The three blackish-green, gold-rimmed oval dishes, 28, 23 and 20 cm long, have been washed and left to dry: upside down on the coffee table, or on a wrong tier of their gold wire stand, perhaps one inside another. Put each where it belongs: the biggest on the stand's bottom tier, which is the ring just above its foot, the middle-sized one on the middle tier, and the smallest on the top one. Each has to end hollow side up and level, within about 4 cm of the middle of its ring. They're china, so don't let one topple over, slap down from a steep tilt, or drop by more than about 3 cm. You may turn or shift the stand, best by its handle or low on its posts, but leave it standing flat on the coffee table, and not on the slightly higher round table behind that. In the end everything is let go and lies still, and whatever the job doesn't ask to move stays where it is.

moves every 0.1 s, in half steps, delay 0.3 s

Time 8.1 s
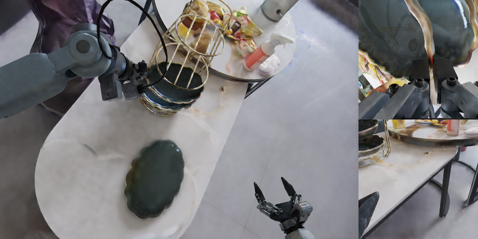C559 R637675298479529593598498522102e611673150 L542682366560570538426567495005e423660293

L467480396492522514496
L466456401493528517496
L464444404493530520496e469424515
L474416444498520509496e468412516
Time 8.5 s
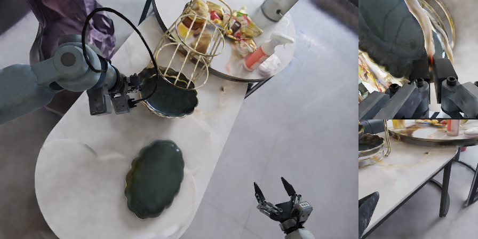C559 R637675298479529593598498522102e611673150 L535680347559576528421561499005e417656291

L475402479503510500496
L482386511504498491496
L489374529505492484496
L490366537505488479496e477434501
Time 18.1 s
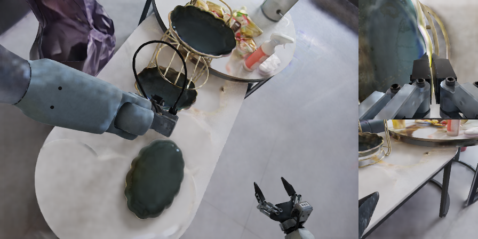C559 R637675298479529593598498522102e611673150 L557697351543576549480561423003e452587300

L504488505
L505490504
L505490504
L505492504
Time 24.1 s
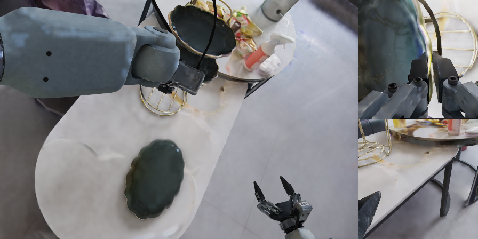C559 R635674300477530593597498524091e614671152 L558659355544580541477554419021e450564284

R392458559492466487500 L477450478
R383468551489466487500 L458444469502502494500
R378472544488468486500 L446450463498504489500
R372484535483468485500e575384580 L420464454495506479500e362520465
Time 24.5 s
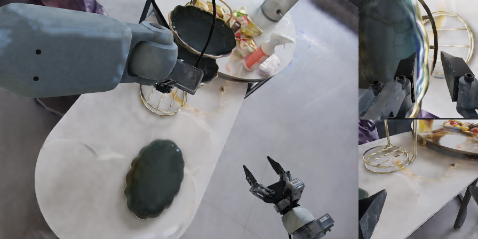C559 R613665312459537583588492547089e630658163 L553652352544580540477553419025e441563280

R370492528483466485500e566358589 L400476451493508472500
R369514516479468482500 L388484443489510467500
R372528505475470479500 L387486442489512467500
R375538495473472475500 L384486445488510466500e333628430
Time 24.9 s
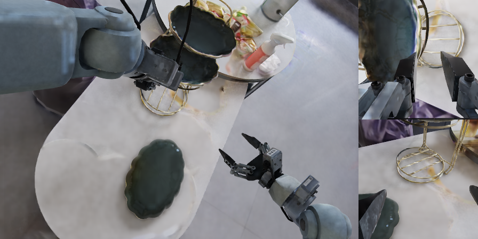C559 R588661320446550568574491566089e643634181 L535645344559573535482554418025e416569271

R381550487472472474500 L386484446487510463500e349654421
R390568471468474469500 L395480450487510463500
R399576465466478465500 L397482454489508467500
R416586456467482461500e416370644 L416482466493506472500
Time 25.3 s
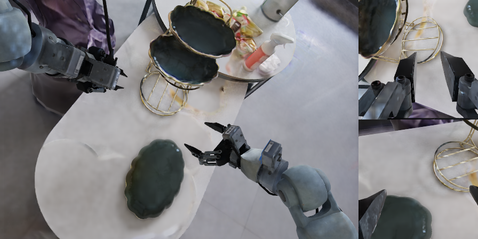C559 R565667319444567548560493579089e645606202 L514642334575561525487550414025e389587259

R434592451468484456500e393378642 L433484473493506475500e463606443
R465574460474488464500 L455486484496504485500e482572464
R479550475484492478500 L468490496498500489500
R492524491493498490500e456468532 L488492496
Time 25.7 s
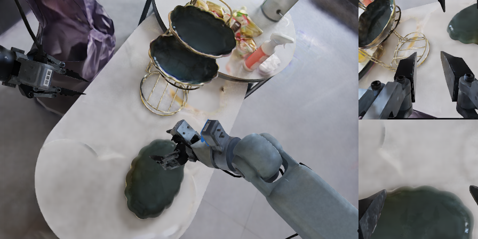C559 R548684311461589523549499587089e633583228 L497640325587546515492546411025e374611245

R495508496e473474513 L494498501
R505500504
hold
hold
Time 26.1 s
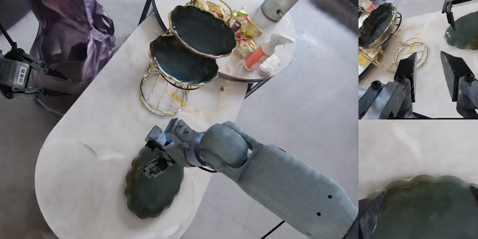C559 R545690308470594515545501589089e622573240 L492639325589542515494545411025e372619241

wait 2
R482524511
R465548521
R465570514e447500568
R473578510e445500564
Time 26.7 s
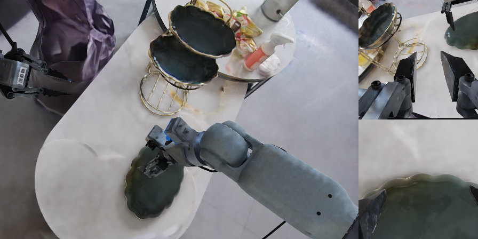C559 R543693310470594516546499589089e618573244 L492639325590542515494545411025e372619241

R502564497
R517546487
R529522481e499490492
R536510474e500480480
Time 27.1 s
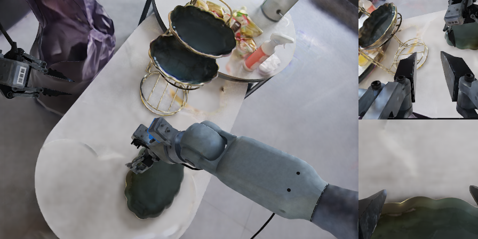C559 R539704312470594516545500589089e613573252 L492639325590542515494545411025e372619241

R551500468
R560498462
R568502458
R566502457
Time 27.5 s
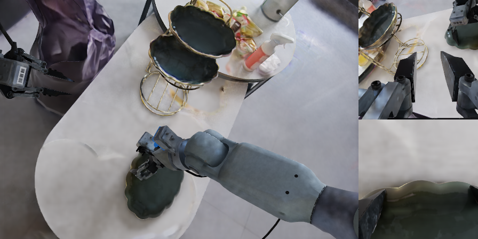C559 R545706308469594516545500589089e614573249 L492639325590542515494545411025e372619241

R568504455
R569504454
R562504456
R557504460
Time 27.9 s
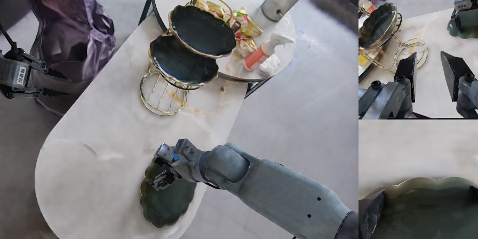C559 R559706301469594516545499589089e622572237 L492639325590542515494545411025e372619241

R542504469
R529504477
R512498487
R505492494
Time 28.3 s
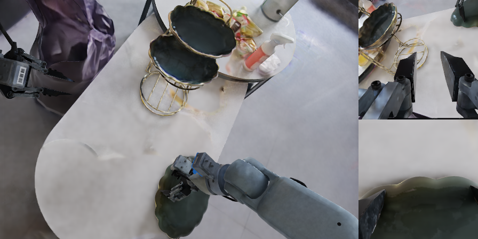C559 R569705295469594516545500589089e626571228 L492639325590542515494545411025e372619241

R498464496499502502500
R496436499498504506500
R513436492496516519500
R535452483490528530500
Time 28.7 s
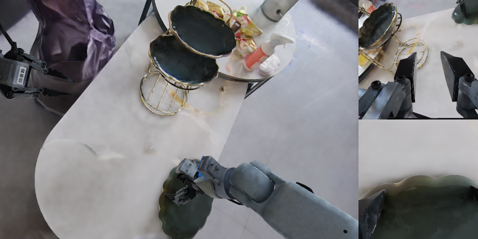C559 R570703293469594515546501589089e628571223 L492639325590542515494545411025e372619241

R551466475488538541500
R558468475487542545500
R562472473487542545500
R562474473487542545500
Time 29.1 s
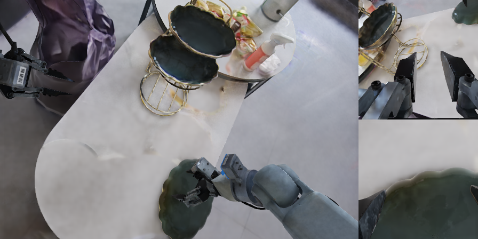C559 R574692290453587515558517580089e632574209 L492639325590542515494545411025e372619241

R562480473487542545500
R563486472485542544500
R564492470485542544500
R564498467484542545500
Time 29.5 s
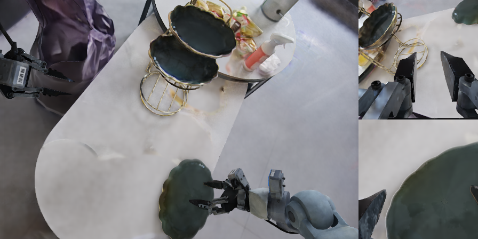C559 R586686283430567526568549555089e637581192 L492639325590542515494545411025e372619241

R565506466484542545500
R564512467484542543500
R562514466484540543500
R558516465484538543500
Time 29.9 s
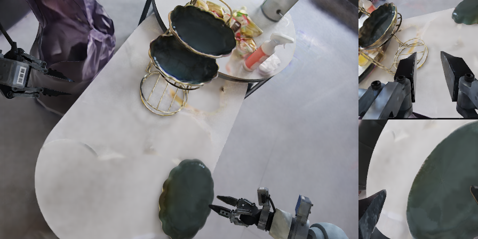C559 R598684277421545542559576529089e638584188 L492639325590542515494545411025e372619241

R550518470487532535500
R539516474489528529500e510526490
R527508483493518520500e505520486
R515504489496510512500
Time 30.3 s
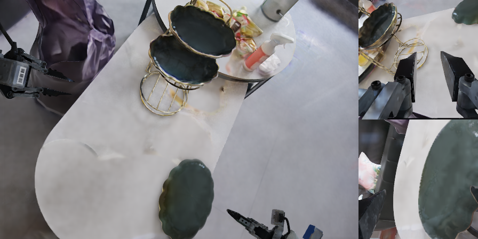C559 R608686272424528558540591508089e639589187 L492639325590542515494545411025e372619241

R508500499499506504500
hold
hold
hold
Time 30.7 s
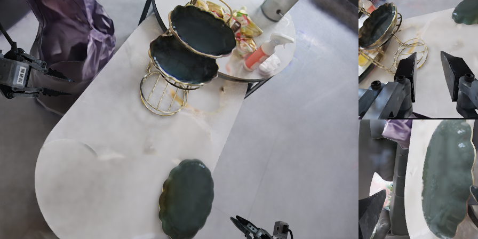C559 R612687270426524563534594503089e640591186 L492639325590542515494545411025e372619241

hold
R496510499496502509470
R493522500494506518470
R487550498489510532478
R484570495486514542493
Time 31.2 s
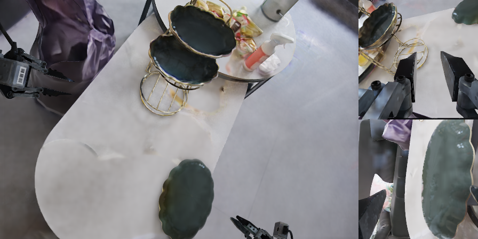C559 R611688270426523563532595502081e641594187 L492639325590542515494545411025e372619241

R484572498490510530500
R489566502497504515500
R487538515
R476518522
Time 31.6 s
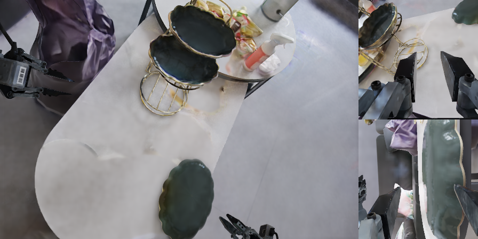C559 R608699270427510568508599494059e645607187 L492639325590542515494545411025e372619241

R471498529
R466492532
R466490530
R467488528
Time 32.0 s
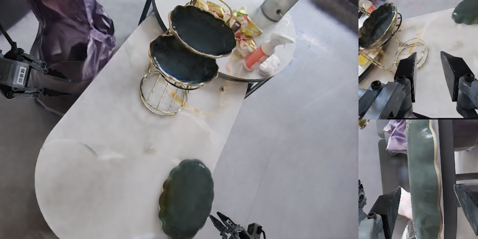C559 R603704275427509568507600493059e647615187 L492639325590542515494545411025e372619241

R480476517
R491464508
R495452504503500502500
R494440505
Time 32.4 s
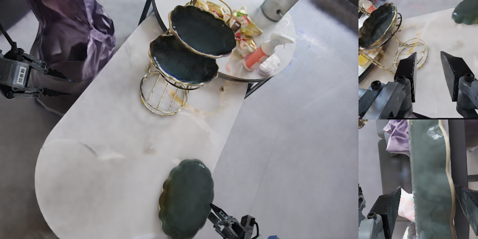C559 R598702279427509568506600494059e646614187 L492639325590542515494545411025e372619241

R484428508504500505500
R479420512505500506500
R469418515505498506500
R464420516505498506500
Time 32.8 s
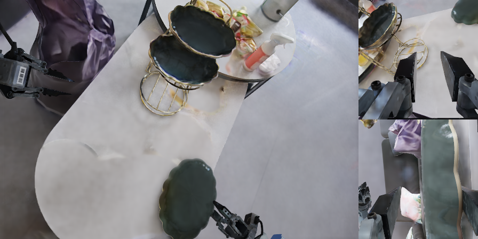C559 R597692280428508568505600494059e645607186 L492639325590542515494545411025e372619241

R457426518506498505500
R453430520506498505500
R460446518505498504500
R468458514
